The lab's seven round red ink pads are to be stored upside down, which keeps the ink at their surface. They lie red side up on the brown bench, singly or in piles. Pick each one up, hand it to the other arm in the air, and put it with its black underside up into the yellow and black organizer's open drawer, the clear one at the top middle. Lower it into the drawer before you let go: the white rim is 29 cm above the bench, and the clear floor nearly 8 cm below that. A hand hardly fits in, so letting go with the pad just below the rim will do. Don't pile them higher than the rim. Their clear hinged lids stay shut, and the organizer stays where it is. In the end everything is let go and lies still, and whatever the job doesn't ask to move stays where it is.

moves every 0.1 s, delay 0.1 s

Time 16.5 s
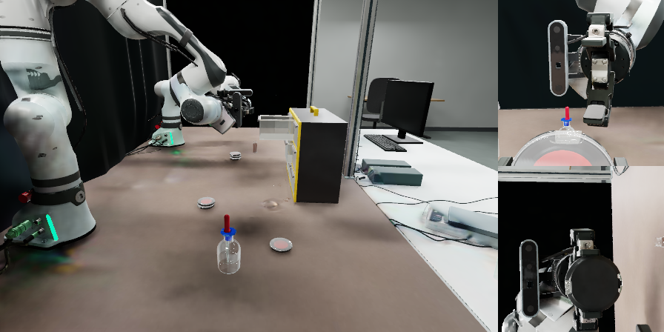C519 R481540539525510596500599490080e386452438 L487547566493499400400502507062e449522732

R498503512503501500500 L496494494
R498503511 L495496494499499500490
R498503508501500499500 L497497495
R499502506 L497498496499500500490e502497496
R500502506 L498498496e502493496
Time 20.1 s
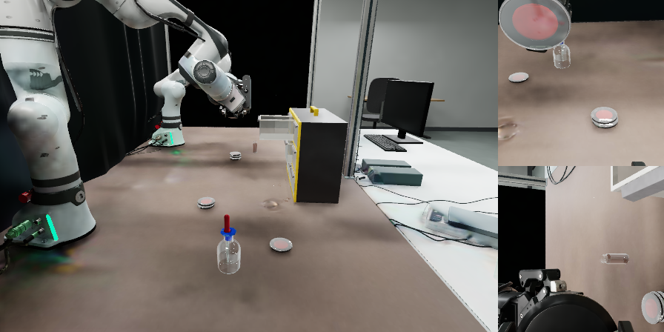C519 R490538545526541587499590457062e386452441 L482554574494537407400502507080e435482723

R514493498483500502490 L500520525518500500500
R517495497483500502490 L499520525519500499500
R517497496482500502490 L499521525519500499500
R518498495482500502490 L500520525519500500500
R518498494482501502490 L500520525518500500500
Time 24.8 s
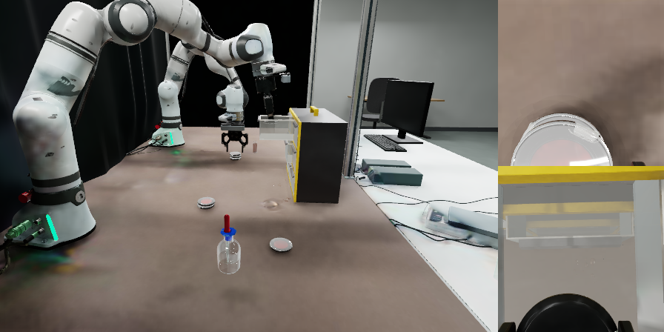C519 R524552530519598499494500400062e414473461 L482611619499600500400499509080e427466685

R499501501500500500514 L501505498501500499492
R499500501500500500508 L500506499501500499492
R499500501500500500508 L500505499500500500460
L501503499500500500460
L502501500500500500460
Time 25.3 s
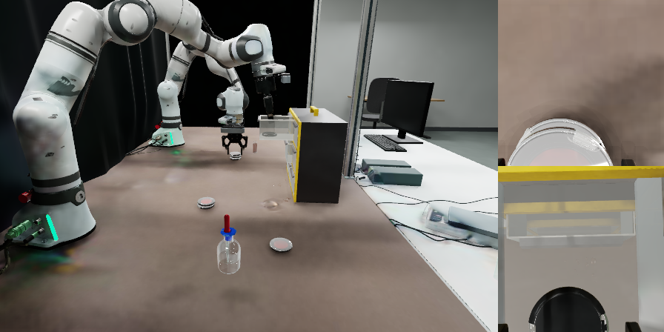C519 R524553530519598499494500400069e414473461 L482613619500600500400500509066e428467685

L500501499500500500460
L500501499500500500460
L500501499500500500460
R500489499 L500490498
R499479500 L500478498499500500490
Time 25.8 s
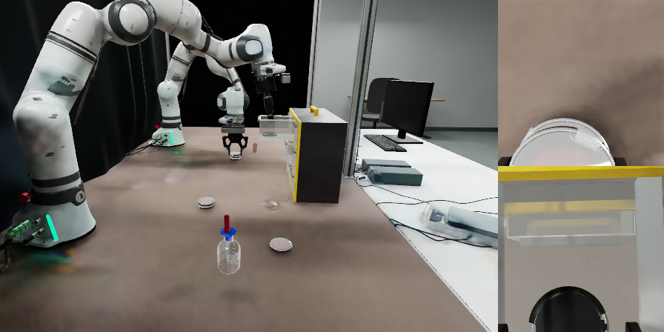C519 R524552530519598499494500400069e414472461 L482613618500600500400500509062e428467685

R496471501503500500500 L499467494493500500490
R493473502506499500500 L498465491487500501490
R488484504513499500500 L497471487482500501490
R485492505517500499500 L499473484481500501490
R481499505519500499511 L498473480481501501490
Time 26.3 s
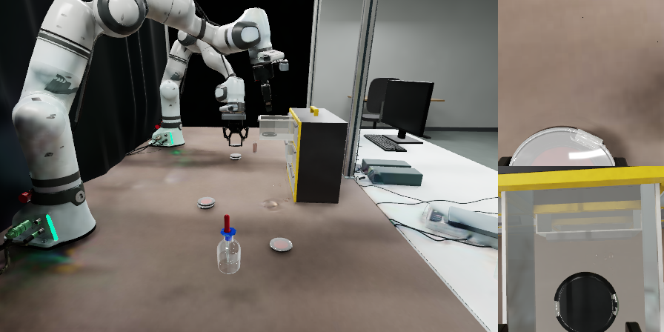C519 R520540532520597511493513401069e409467456 L483598613499598480400501508062e421462692

R480499506518499499511 L497473479481501502490
R481500507518499499508 L498474478480500502490
R482501506518500498500 L499475478480500501490
R482502506519500498500 L498475477480501501490
R481502507519500499500 L498475476481501501490
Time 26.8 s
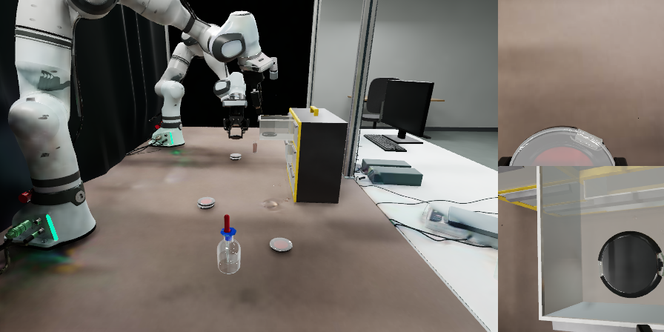C519 R511540536522588541494544410080e398458447 L483585601497585448400501508062e423465708

R482501506518499499500 L499476477481500501490
R483501506518500498500 L499476477481500501490
R483501506519500498500 L498475476480500501490
R482502505519500498500 L500475477480500501490
R484500506519500498500 L500476477481500501490
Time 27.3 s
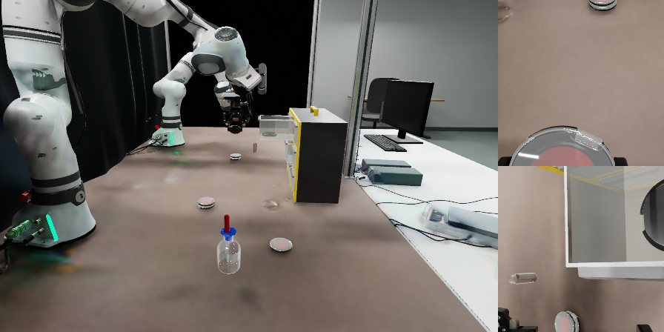C519 R501541540523570568495570429080e391454443 L483572588495562422400501507062e433482726

R484500505518500498500 L499476476481500501490
R483500506518500498500 L501474476481500500490e519558520
R483501504518501498500 L501474476480500500490e518563516
R483501504518501498500 L501475477480500501490
R483501504518500498500 L501477477481500501490
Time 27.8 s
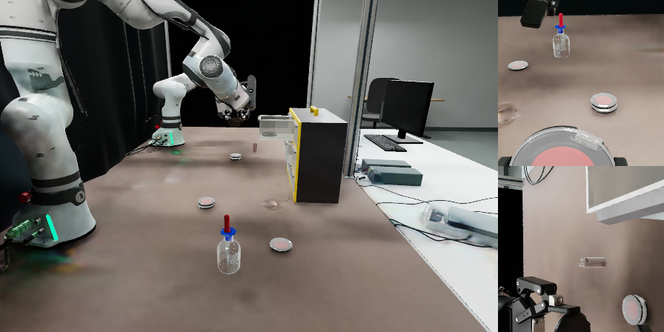C519 R492542543525544587497590456080e389453441 L483559576494530405400501507062e443510737

R485500504517500498500 L502476478483500500490
R488501503515501499500 L502478481485500500490
R491501502511501499500 L502483486488500500490
R493501502510501499500 L501486489491500500490
R493500501510501499500 L501488491493500500490
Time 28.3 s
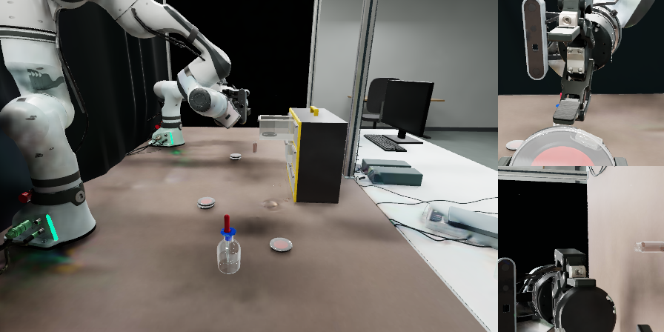C519 R485542546525519595499598480080e389453441 L483549566493504400400501507062e447537735

R493502501509501499500 L501489492495500499490
R496501501506501499500 L501492494496500499490
R498499501504501499500 L501493496
R497500501503501499500 L501492496498500500490
R495502501503501499500 L501491495
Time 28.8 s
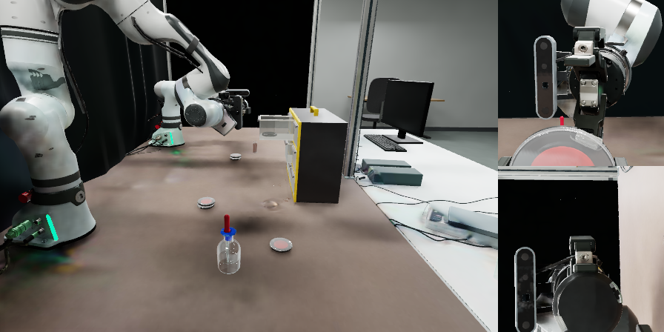C519 R481542547525508596500600492080e391454441 L483546563493497400400501507062e448544732

R498502500 L501494496e503495497
R499500500 L501496497
R498500500 L501495498
L500495499
L500497499
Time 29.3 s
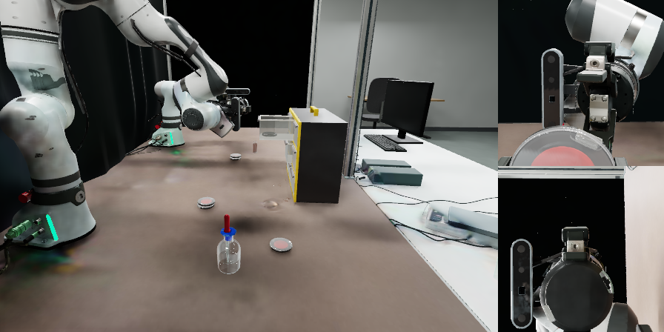C519 R479543548525505597500600494080e391454441 L483544561493496400400501507062e449543731

R502499499
R502499499
hold
hold
hold
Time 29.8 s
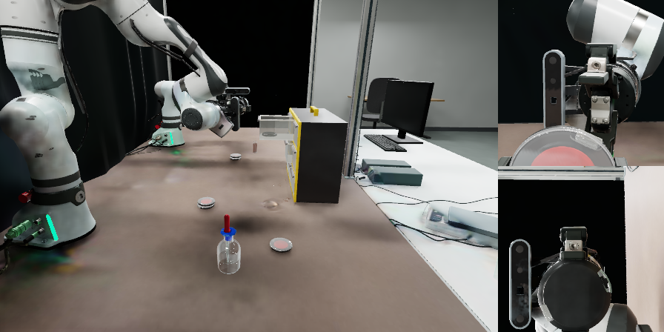C519 R479542548526505596501600494080e391454441 L483543561493496400400501507062e449542730

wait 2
R505501507 L497500491
R509502513 L495499483
R510503518 L495499478
R508504517 L498499480
R505502512500500500492 L500499488
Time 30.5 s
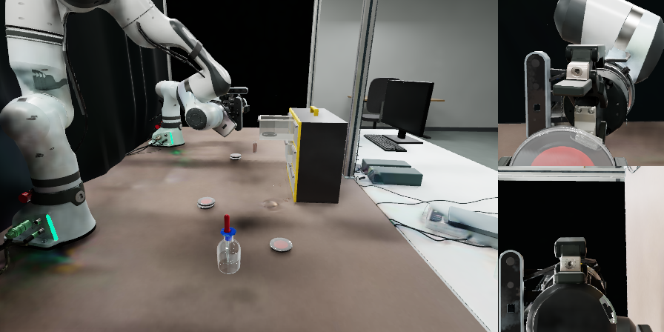C519 R482543552526505596501600494080e395455443 L481543555493496400400501507062e452542726

R503501509500500500492 L500499493
R502501505500500500460 L500499497
R501501502500500500460
R501500501500500500460
R501500501501500500460
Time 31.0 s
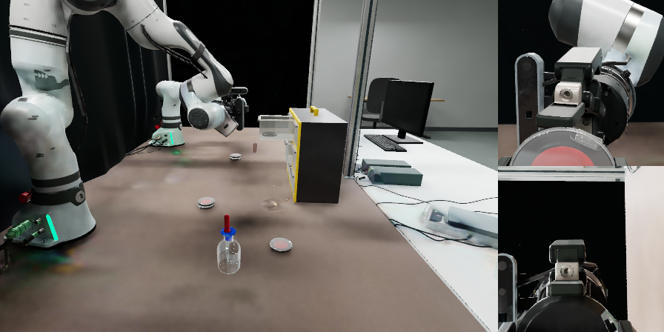C519 R483543555526505596501600494061e397456444 L481543552493496400400501507062e453542723

R500500501501500500460 L501500500499500500519
R500500501500500500460 L501500500499500500519
L500500500499500500519
L500500500500500500513
R501498491 L500502510e497493510
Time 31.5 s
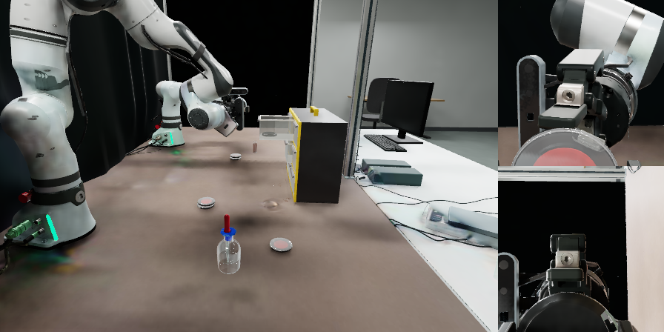C519 R483543556526505596501600494061e396456444 L481543552493495400400501507078e452542723

R503497482 L500505520501500500500
R507494477492499501490 L500509531508500499500
R510492479486499501490 L499513533515500499500
R515487488482500501490 L498517529520501499500
R515488492483500502490 L498516526519501499500
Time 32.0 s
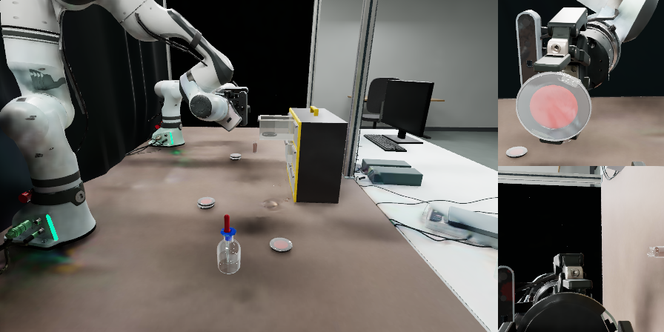C519 R487541547526518595500598481061e392454441 L482547564493509401400502507081e449528732

R517494495482500502490 L500519526519500500500
R519492495482499502490 L499520527519500500500
R519490497482500502490 L498521526520500499500
R519490497482500502490 L499520525519500499500
R520493497482500501490 L499522525519499500500
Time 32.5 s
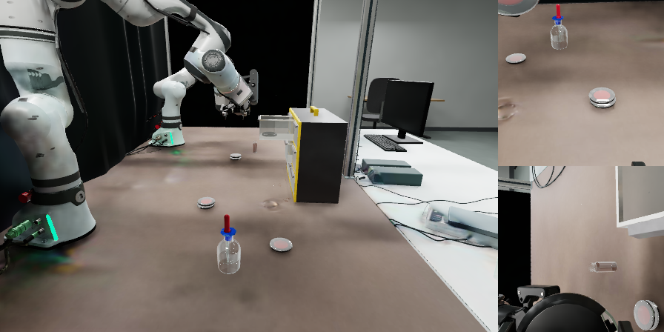C519 R496536544525548584498587451061e388453441 L482557577494543410400502508081e438492730

R521495497482500502490 L499522526519499500500
R522496495483501502490 L500522525519500499500
R522496494482500501490 L500521524519500499500
R522498493482500501490 L501522525519500499500
R523498493482501502490 L501522526519500499500
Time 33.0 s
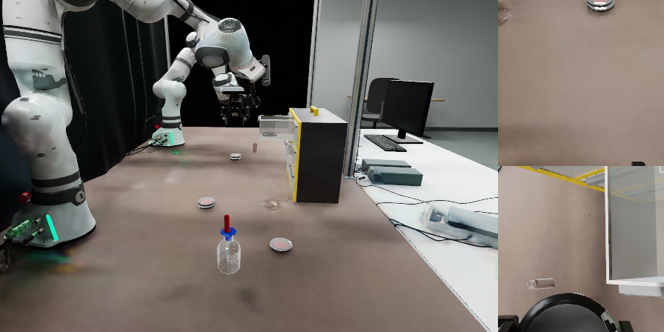C519 R507533541524572565496568426061e393455443 L482568590495571430400502508081e424469717

R523499493482501502490 L501521525519499500500
R522500493482500501490 L501521525519499499500
R523500492482500501490 L501521525519500499500
R523501492483501501490 L501521524519500499500
R523501491482501501490 L502521525519499499500
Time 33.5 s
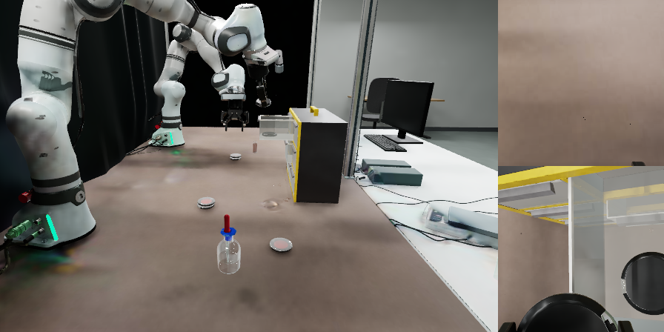C519 R518533537522590539495541409061e403461448 L481579603497591458400501509081e412457699

R522502492482500501490 L502521525519499499500
R521502492483501501490 L501520524518500499500
R519501493486501501490 L503517521516500499500
R514500494489501501490 L503513516512499499500
R511500495492500501490 L502511512508499500500
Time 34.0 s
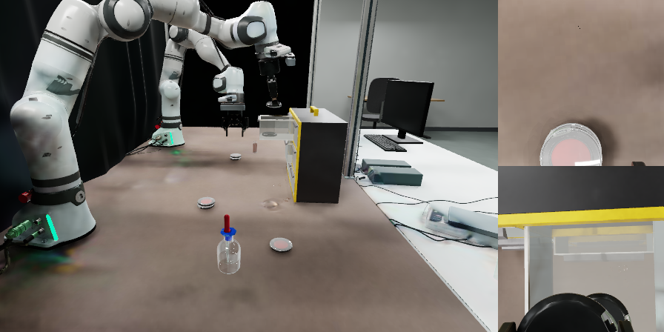C519 R528535533520597512494513401061e415471457 L482588614499599488400500509081e411456689

R510500495493500500490 L501510511506500500500
R509500496493500500490 L502508510505500499500
R507500498495500500490 L501506506504499499500
R506499498497501500490 L501505505503499500500
R506500496498501499490 L501505506
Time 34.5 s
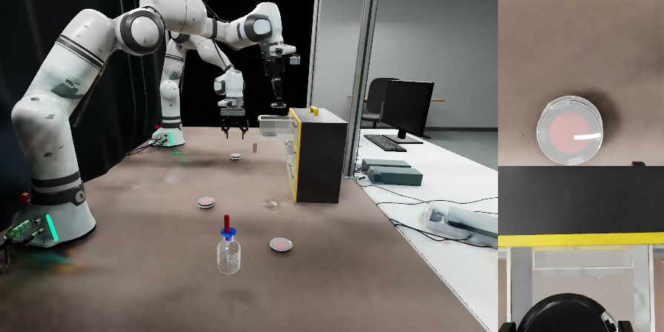C519 R532536531518598501494503400061e420479463 L482592619500600498400501508081e413457688

R506500496498500500490 L501505506501500500500
R505501498 L500505506
R506500498 L500505504
R503499498 L501503503
L501502501
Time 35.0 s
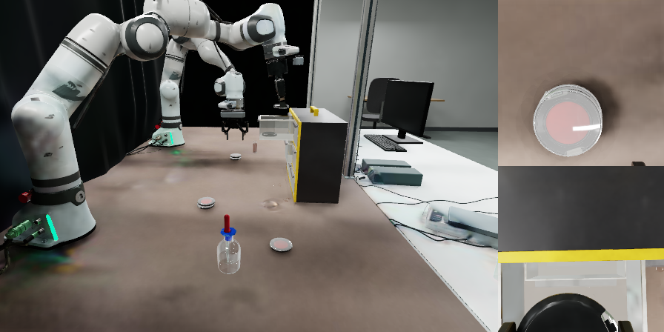C519 R534536529518598500494501400061e423483464 L482594621500600500400500508081e414458688

hold
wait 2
R502510500 L501511498
R504521501 L501520497
R507531501 L501529495
R507530501 L503529496
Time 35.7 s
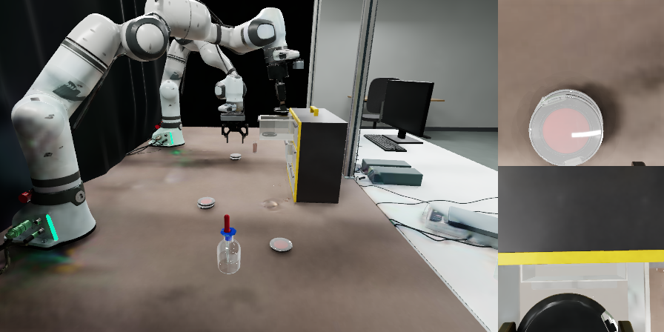C519 R535542529518598499494500400061e423483464 L482600621500600499400500508081e418460688

R504517500 L503517498
R506509500 L502514499
R508507499 L502513500
R510510499 L501517499
R507507500 L501512498
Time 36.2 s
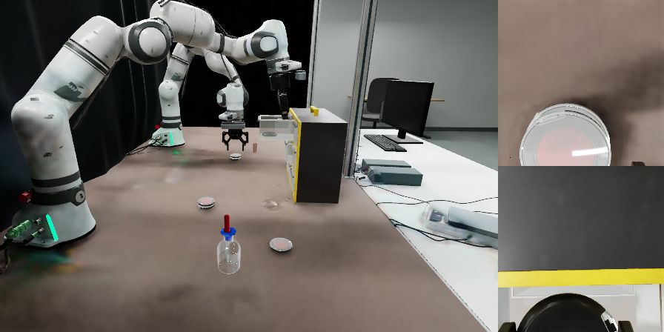C519 R538550529518598499494500400061e425485464 L482610620500600499400500508081e426465688

R505502501 L502507501
R503500501 L501506500
R504503500 L500508500
R504503500 L501508500
R503502500 L502505500
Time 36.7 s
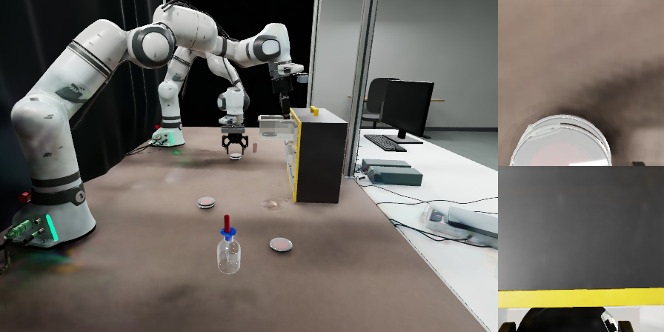C519 R540552529518598499494501400061e426488465 L482615620500600499400500508081e430468687

R502500500499500499514 L501505499501500500492
R502500500499500499508 L501506499501500500492
R501500500500500500508 L501505500500500500460
L501502501500500500460
L501500501500500500460
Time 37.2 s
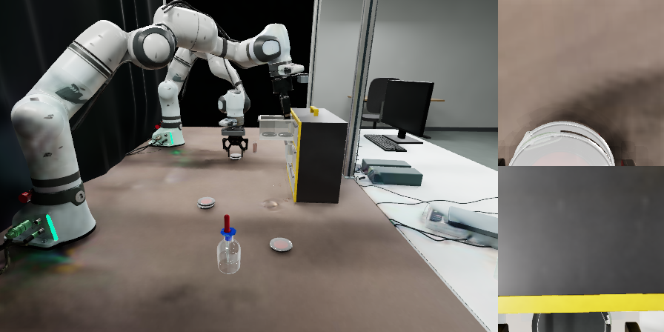C519 R540552529519598499494500400069e427489465 L482617619500600500400500508066e432470686

L500500501500500500460
L500500501500500500460
L500500501500500500460
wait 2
R498489500 L500488500
R495478500 L500477499
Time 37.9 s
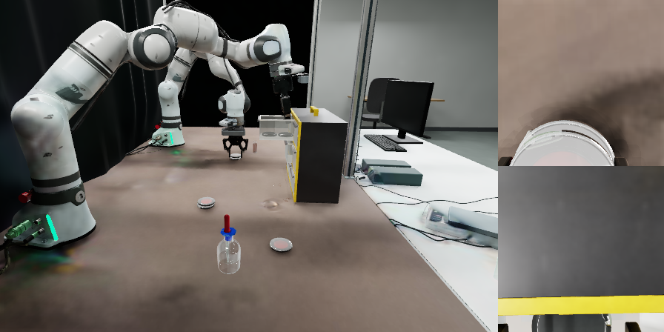C519 R540552529519598499494500400069e426488465 L483617619500600500400500508062e431469687

R489469501502500500500 L500467493494500500490
R486469501505500499500 L498466488487500501490
R482477501512500499500 L498470485482500502490
R479483501517500499500 L499471484481500502490
R474492499519500499511 L498471477481500502490
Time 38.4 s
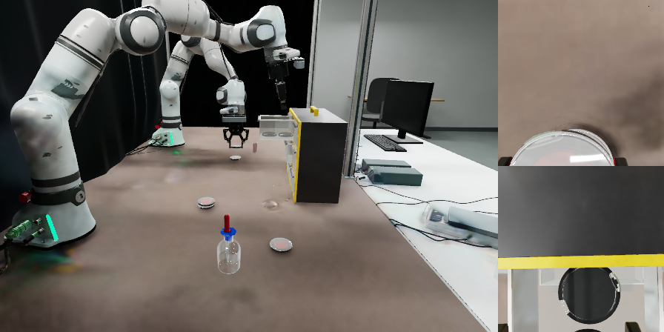C519 R535539531520598508494509401069e421479461 L483603615500599484400501508062e424464693

R471496502519500499511 L497471475480501502490
R469502504518500499508 L499473476480501502490
R470503502518500498500 L499473477480500502490
R470505502519500498500 L498473475480500501490
R470506501519500498500 L498473473480500501490
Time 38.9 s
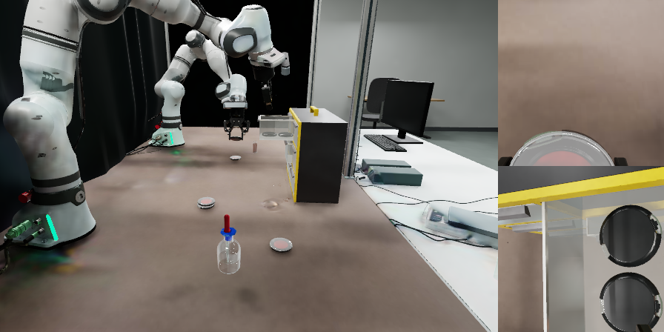C519 R520536533522588543494545411080e404460447 L483587602497586448400501508062e427469713

R471506502518500499500 L499474475480500501490
R471505502518500498500 L500474475480500502490
R471504503519500498500 L500473475480500502490
R471505501519500498500 L499473475480501501490
R472504501519500498500 L500473475480500501490
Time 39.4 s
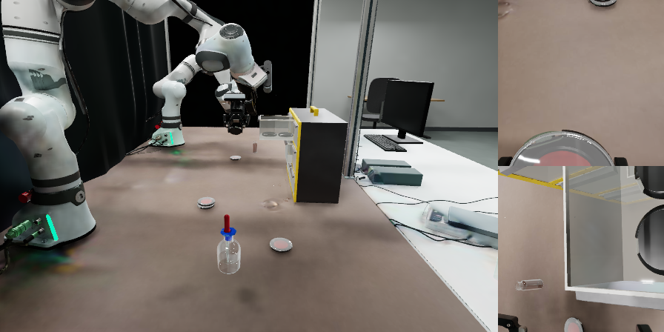C519 R505538535524568570496573431080e392454441 L483574589495562422400501508062e435487730

R472504501519500498500 L501473475480500501490
R471505501518500498500 L501473475481500501490
R471505501518501499500 L502473475481500501490
R471505502518501499500 L502473475481500501490
R471505502518500498500 L502473475480500501490
